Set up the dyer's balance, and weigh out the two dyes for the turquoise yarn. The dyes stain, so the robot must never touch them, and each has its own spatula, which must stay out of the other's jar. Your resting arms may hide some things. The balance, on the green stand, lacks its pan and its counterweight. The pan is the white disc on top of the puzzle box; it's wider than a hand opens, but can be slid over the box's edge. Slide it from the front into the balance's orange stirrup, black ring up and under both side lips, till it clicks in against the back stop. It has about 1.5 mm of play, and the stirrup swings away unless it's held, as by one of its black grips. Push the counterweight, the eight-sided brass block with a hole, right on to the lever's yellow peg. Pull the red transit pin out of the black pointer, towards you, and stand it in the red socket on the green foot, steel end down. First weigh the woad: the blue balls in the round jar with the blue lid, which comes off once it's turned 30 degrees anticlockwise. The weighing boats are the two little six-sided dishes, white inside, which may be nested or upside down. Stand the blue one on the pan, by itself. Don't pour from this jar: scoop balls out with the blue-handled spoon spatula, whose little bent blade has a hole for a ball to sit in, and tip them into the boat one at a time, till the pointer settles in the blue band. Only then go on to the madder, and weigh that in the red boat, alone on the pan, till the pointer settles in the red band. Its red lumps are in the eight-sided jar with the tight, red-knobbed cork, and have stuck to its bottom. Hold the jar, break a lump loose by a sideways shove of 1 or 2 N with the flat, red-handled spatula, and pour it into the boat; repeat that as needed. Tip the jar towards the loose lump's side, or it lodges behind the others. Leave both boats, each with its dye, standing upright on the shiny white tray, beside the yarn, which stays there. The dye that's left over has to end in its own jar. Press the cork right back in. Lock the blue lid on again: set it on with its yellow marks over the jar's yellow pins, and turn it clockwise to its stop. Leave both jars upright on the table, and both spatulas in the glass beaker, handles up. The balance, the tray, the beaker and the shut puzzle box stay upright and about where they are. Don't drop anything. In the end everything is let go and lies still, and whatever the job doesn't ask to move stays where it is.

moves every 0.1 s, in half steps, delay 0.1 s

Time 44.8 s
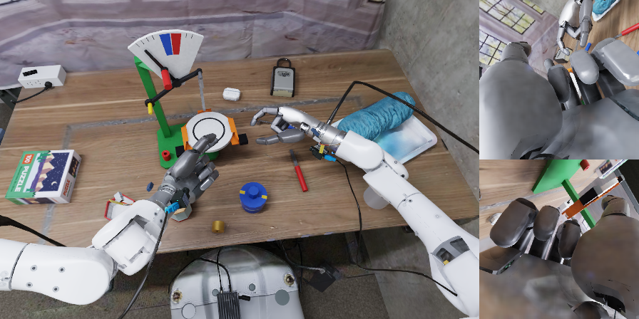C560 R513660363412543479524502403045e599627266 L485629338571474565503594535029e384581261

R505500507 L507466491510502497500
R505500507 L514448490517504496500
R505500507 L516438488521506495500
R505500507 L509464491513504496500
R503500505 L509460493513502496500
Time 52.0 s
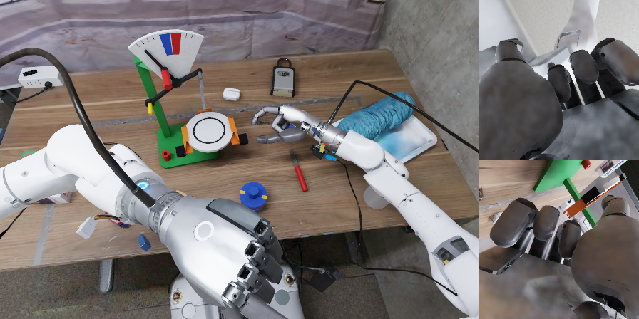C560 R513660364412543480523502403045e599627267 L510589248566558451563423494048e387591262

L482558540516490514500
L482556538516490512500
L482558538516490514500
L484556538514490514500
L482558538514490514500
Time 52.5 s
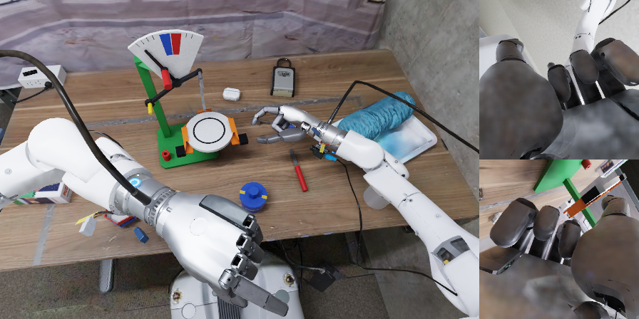C560 R513660364412543480523502403045e599627267 L506604257560572466573433488048e385589259

L482558538514490514500
L482558538514492514500
L482556538514492512500
L482558538514490514500
L485556534512490514500
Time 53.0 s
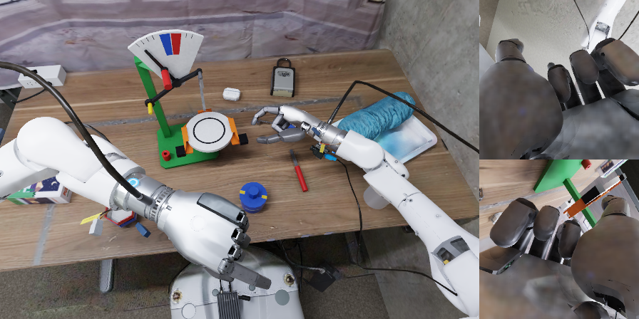C560 R513660364412543480523502403045e599627267 L502619266552583481582445485048e383588257

L485558536514490512500
L483558536514490512500
L485554534514490512500
L485556532514492514500
L485558532514492514500
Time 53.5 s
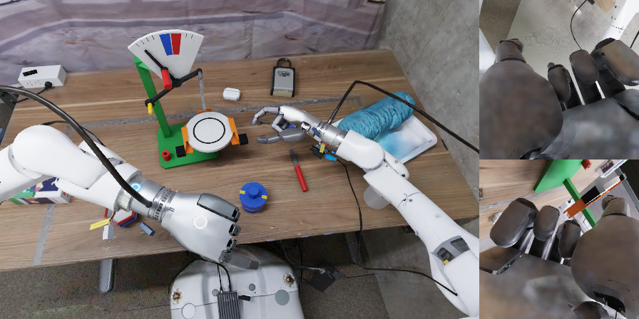C560 R513660364412543480523502403045e599627267 L498634276542591497589458485048e382589254

L485558532514492514500
L483558532514490512500
L483560532514490512500
L486558528512492514500
L486558528512492514500
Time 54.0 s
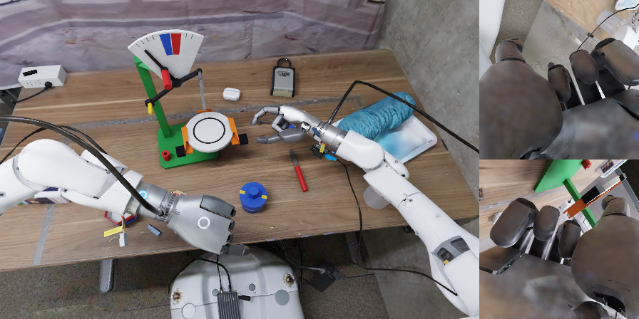C560 R513660364412543480523502403045e599627267 L493649285530594514595472487048e382591252

L488560531514492512500
L486560526514492512500
L486560524512492514500
L486562526512492514500
L488560527512492512500
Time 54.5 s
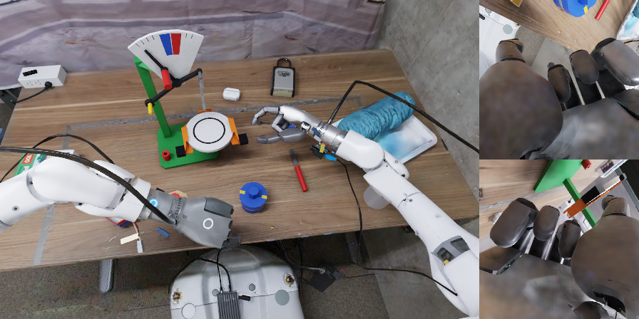C560 R513660364412543480523502403045e599627267 L489664295516594529599486491048e382594250

L489554521511492510500
L492546515509494509500
L495538509507496507500
L499530508505496505500e507522493
L497524506503496505500e507520493
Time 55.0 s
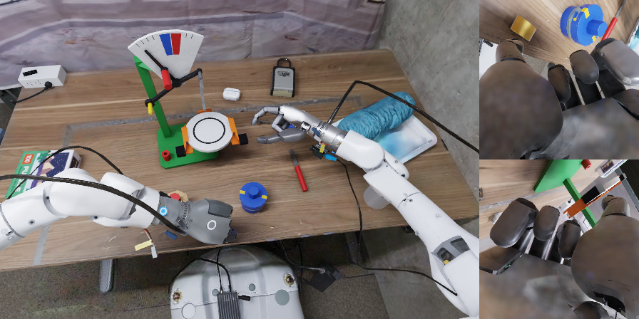C560 R513660364412543480523502403045e599627267 L486675301506592539600495496048e384598250

L499520504
L497516506502498502500
L497516504502498502500
L497516504504498503500
L498516502502498502500
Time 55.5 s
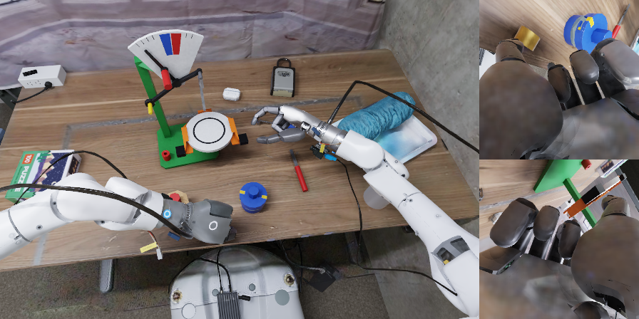C560 R513660364412543480523502403045e599627267 L485679303502591542600499498048e384600249

L500514500502498502500
L502510500
L503506496
L503502494
L501502496
